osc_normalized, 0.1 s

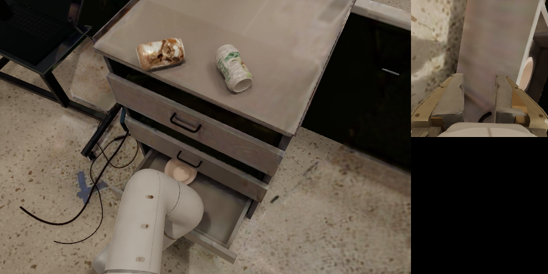R 431 135 144, 71 20 -68, 65 19 74, 39. Camera 279 -222 1330, 45 23 -86, 45 -89 0

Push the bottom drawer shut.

[0.001, -0.005, 0.001, 0.001, 0.001, -0.005, 0.51]
